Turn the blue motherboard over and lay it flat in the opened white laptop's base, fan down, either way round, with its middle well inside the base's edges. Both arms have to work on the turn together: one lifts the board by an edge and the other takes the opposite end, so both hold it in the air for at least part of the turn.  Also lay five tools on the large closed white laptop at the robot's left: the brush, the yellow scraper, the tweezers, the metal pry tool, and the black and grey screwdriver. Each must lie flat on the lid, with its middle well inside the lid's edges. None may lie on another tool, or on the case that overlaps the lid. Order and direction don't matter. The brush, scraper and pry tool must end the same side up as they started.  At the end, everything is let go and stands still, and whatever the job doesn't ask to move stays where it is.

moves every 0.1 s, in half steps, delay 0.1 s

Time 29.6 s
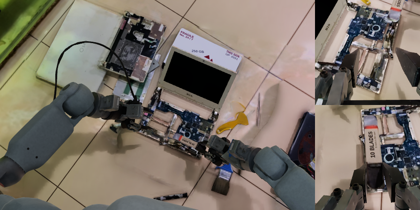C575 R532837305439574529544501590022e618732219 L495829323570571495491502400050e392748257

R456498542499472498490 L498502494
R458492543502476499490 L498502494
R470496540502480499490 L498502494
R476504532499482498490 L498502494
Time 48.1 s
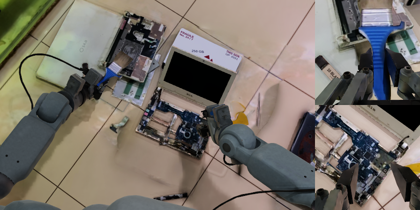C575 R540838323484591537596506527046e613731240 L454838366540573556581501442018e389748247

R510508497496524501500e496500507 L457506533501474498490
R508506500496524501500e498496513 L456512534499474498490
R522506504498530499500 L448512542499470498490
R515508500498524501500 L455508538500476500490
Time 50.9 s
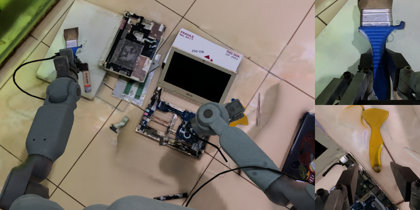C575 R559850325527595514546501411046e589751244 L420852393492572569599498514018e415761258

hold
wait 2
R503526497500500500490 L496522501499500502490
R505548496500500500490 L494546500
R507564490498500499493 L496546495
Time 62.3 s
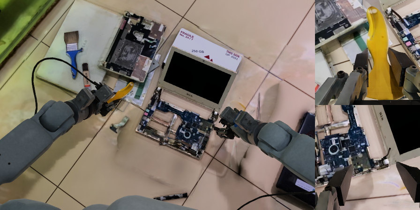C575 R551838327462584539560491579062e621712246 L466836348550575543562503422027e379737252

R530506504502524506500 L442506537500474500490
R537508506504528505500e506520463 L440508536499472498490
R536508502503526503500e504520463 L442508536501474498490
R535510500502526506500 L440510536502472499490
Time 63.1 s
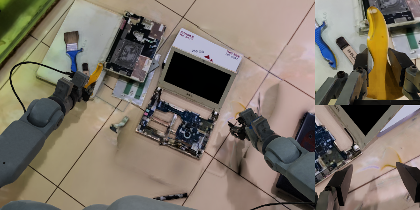C575 R568841330476580555587492549062e623717235 L441838365530574560588502453027e382741247

R538510504501526504500 L440512536502474499490e524526491
R537510504504526505500 L442512536502472499490
R540510507504528505500 L436514537499470498490
R536514502501524504500 L443510539501474498490
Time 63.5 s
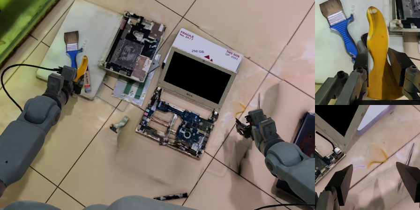C575 R577843331485578561595494530062e623720232 L429841372519573565596501471027e386746246

R535512507504524505500 L439512540502474499490
R538512508506528505500e491526482 L438516539502472499490
R537514504503526503500e491526482 L444516537499472498490
R528514504502524506500 L449518533499476498490
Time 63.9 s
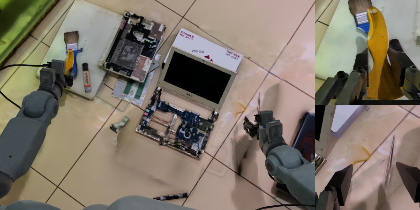C575 R586846332496576565599496512062e622723229 L417843379507573568599501489027e391750248

R525512507504520505500 L456520529502478499490
R520512505503516503500 L461520524502480499490
R517512501502514501500 L471518517499484498490
R511508503502512501500 L474512518500488500490
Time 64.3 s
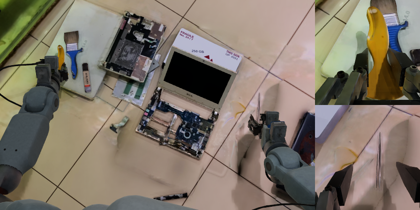C575 R591848333503575566600498498062e620726228 L410847384498573569600500503027e397753251

R504506501501508502500 L483508513500492500490
R502506501501506502500 L490510507500494500490
R501506502501506502500 L491512505502494499490
R501508502501506502500 L493514504502494499490
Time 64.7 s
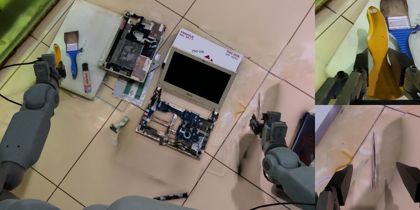C575 R593849334506575566600498492062e619728228 L407849386495573569600500508027e399754253

R501508502501506504500 L491514505500492500490
R502508501502506501500 L491512507500492500490
R502506499502504501500 L493510506500494500490
R496504501 L494506502
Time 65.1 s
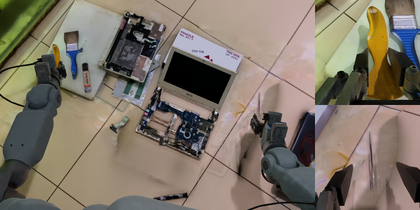C575 R595851334509574566599499488062e618729228 L405852387492572569599499513027e402755255

R496500501 L497502503
R494500502
R492500502
R492500502
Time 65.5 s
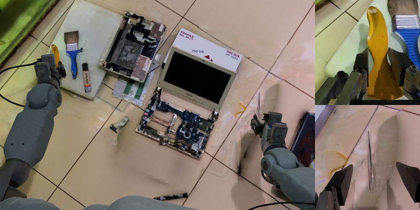C575 R595851334509574566599499487062e618730228 L405852387491572568599500514027e402756255

R492500500
R494500500
R494500500
R494500502
R494498502
R496500501
R496500501
R496500501
R496498501
R496498499
R496500501
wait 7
R499520502 L502524499501500498490
R497542505 L502548499
R499556504 L500550492
R507558502 L498530492
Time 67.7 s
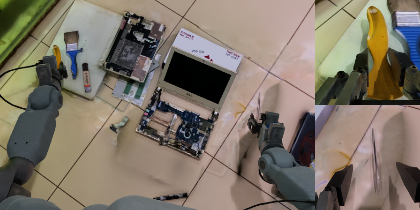C575 R593856335508574567599501487062e615733230 L405857388492572569599498514027e405757257

R509546504 L498512499
R510536505 L502508499
R508522506 L502504499499500498515
R507516502 L502498499499500498515
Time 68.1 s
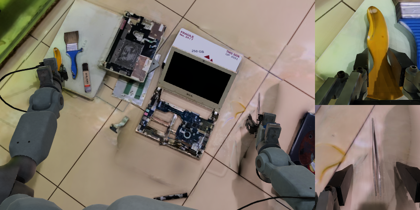C575 R594864337508574567599500487062e610738233 L405860387491572569599498514027e406757258

R506510498 L500488500500500500513
R501508498 L500478500
R499506498498500501460 L506468492500508500500
R499506498498500501460 L515460487500518500500
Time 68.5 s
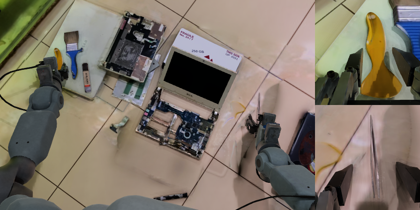C575 R594866337509574567599500487062e609739234 L406858388492572569599498514041e406757258

R499504496498500501460 L531458477500526500500
R494506495498498501467 L547460468500530500500
R494490493498498501478 L557468459500532500495
R498472494498500501491 L557470459500534500495
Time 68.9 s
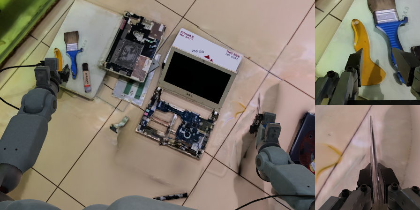C575 R594866337508574566599500487010e609738234 L412849383505572569600498496040e396752251

R502446491500494500491 L556476457500532500495
R497430490500486500491e545458462 L555478459500530500500
R499450490500488500491e530470468 L539488470500520500500
R482452488501486502491 L531488477501518502500
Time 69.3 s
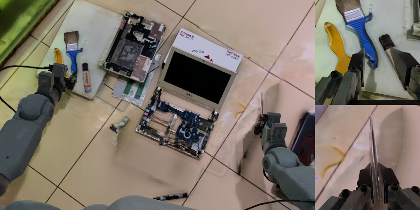C575 R596857335506575566600500492010e616732229 L423844376519571567597498476036e388747247

R469444480500478500491 L535488471500520500500
R474434481500476500491 L537488471500522500500
R456440484501472502491 L543488467500524500500
R445446482501468502491 L548486463500526500500e483484492
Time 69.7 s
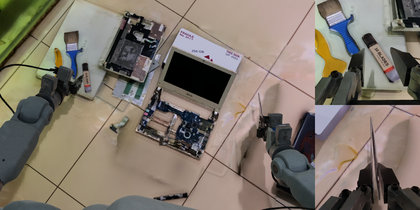C575 R591846331496575566600500506010e622724224 L430842371528571565593498462035e385744246

R456462486500476500491 L537490469500520500500e490490493
R455468488500474500491 L539490468500520500500
R440468486500466500491 L546486464501526502500
R460476491500478500491e506490492 L535490471498520501500
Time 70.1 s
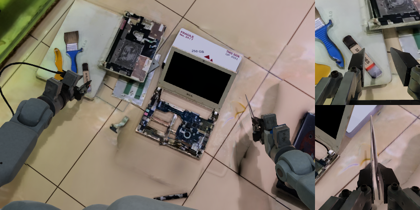C575 R581838328482575564596501527010e625719223 L438839365538571560585498448035e382741246

R458480491500478500491e502496493 L537490469498520501500
R442482487500468500491 L547488461500526500500
R430480489500464500491 L561484458502532499500
R433482492502464499491 L560486456500532500500
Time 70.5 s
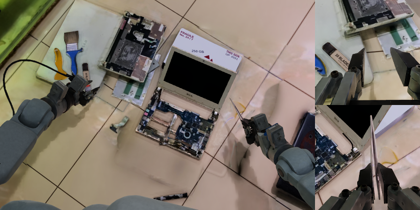C575 R570835326469575559589501546010e626717223 L447837359547571553576498434035e379738247

R428488489500462500491 L559484458500532500500
R429490491500462500491 L559482458500532500500
R432492497500462500491 L559484458500532500500
R434496496500464500491 L559484458502532499500
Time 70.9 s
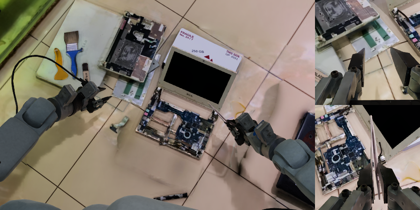C575 R555832323454574548573501568010e625717228 L458834350558571541559498419035e378735250

R434500496502464499491e484518532 L559486458502532499500
R430500495502464499491e481520535 L558488456500532500500
R430502497500464500491 L557488461500530500500
R429504500500464500491 L555488461500530500500
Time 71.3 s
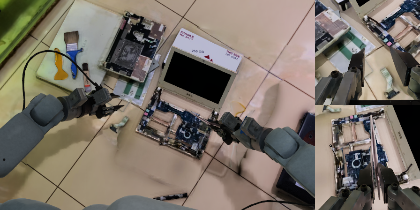C575 R540832321442574535552501585010e622720235 L470832342565571527539499408035e378735254

R461504503501480498491 L537492475500520500500
R461508501501480498491 L538492474500518500500
R447512497499470498491 L546492464500524500500e513512511
R452504501500476500491 L542492471499520498500
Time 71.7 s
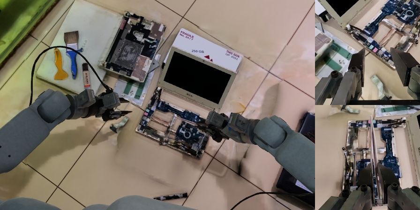C575 R529833320437574523535501594010e617722243 L478830336568571516524499403035e379735257

R462510507501480498491e472518533 L540492474501518498500
R457518502501476498491e463522538 L538494472502522499500
R447510505501478502491 L539496470500520500500
R477512507500486500491 L533496478500516500500
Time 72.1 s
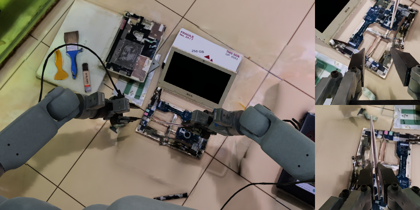C575 R518835320434574512518501598010e611726251 L486829330571570507510500400035e382738260

R494512508501490498491 L529498477500516500500
R493510504501492498491 L527498478500514500500
R493508504 L520500484500510500500
R495506504500496500491 L516500485498508501500
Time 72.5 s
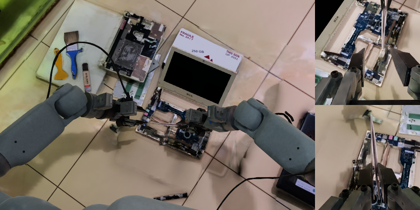C575 R515837321433574507511500599010e607727256 L491829326571571500500500400035e384739263

R498506501 L512500490498506501500
R502504501 L508504491500506500500
R504502501 L509506489500506500500
L511506487500508500500
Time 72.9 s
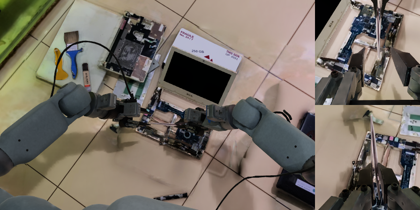C575 R514837321433574506510500599010e606728257 L494829325571570497495500400035e386740264

L513504488500508500500
L507504494
L503502497
hold
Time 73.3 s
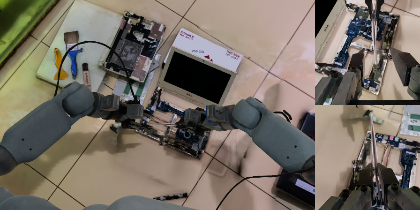C575 R514838321433574506510500600010e606728257 L496829323571570494491501400035e387741265

L499502496
L499502496
L499502496
L499502496
L499502496
L499502496
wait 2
L518524497
L536548496499502502500
L538544495
L524528504
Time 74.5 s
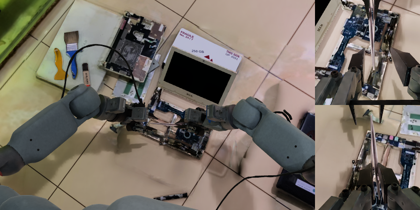C575 R514838321433574506510500600010e606728257 L500835321570571492490500401035e391744266

L519522507
L514512504500500500465
L506502505500500500465
L500498506500498500475
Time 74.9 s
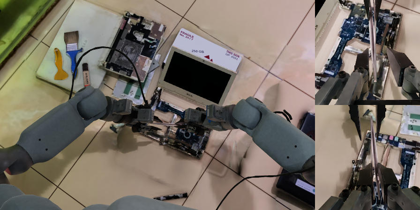C575 R514838321433574506510500600010e606728257 L503839321570571492490499401025e395746267

R502502506 L502498499500500500495
R501502504 L502498499500500500495
R503502503 L502498499499500498495
R503500503499500498522
R505498503499500498522
R515486502500500500518 L496492499
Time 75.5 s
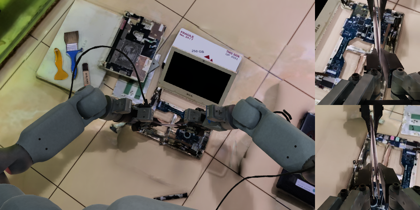C575 R514837321433574506509500600019e606727257 L503839322570571493490499400006e395746267

R521476494500500500506 L488484501
R530472489501510502500 L478484523500488500495
R531472485501518502500 L472486541500478500495
R540476474501526502500 L466492556501470502495
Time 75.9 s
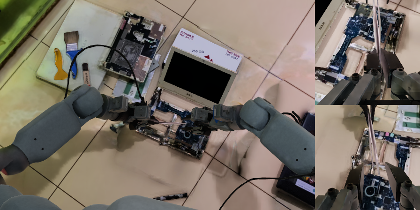C575 R521834321434575510515500599031e611724253 L500837325570571496495499400006e393745266

R541472469499528504500 L462496563501466502495
R525480472499518504500 L473496543500478500495
R524480476501518504540 L470498542500476500495
R535474476501526504540 L465500558500468500495
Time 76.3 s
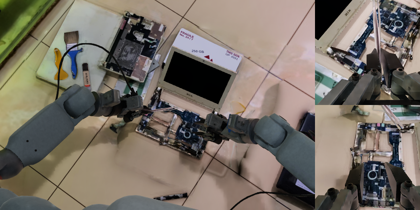C575 R530830317436574522532499595036e619720240 L494836335570571509515499401006e390745263

R533482476499520502540 L470500542500476500495
R524480476499518504540e519492443 L471500544500476500495
R534474480501526504530e522486431 L466502556500470500495
R533484476501520502518 L475500543500478500495
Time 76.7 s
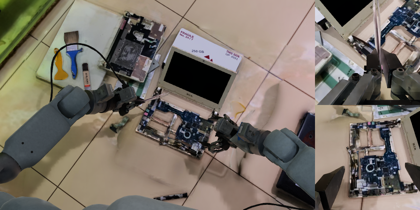C575 R538826314440573533547499588090e624717230 L488836345566571523534499406006e390745260

R524480476501518504505 L473502543500476500495
R535472477501526504500 L466502556500468500495
R533482478499520502500 L473502543500476500495
R524482476499520502500 L473502543500476500495
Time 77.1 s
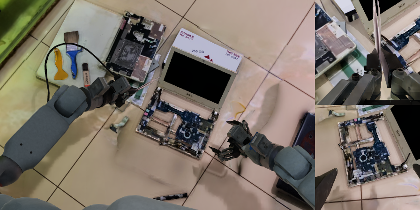C575 R547822310446572543561499579101e628712218 L482836355561571534550499414006e391747257

R538476479501526504500 L466504556500470500495
R531482477501518502500 L472504541500478500495
R514486483501512502500 L471504544500476500495
R512486490501512504500 L464506554498468501495
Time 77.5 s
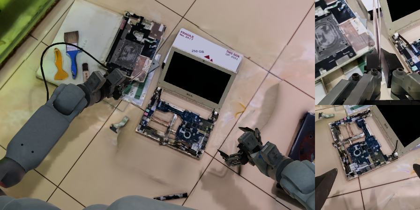C575 R555819307452572551572499569101e630707211 L476837364554571544564499423006e394750256

R509492489499508502500 L472504541498476501495
R500496494 L473504545500476500495
R493496498 L465504560500468500495
R496498499 L474502547499476498495
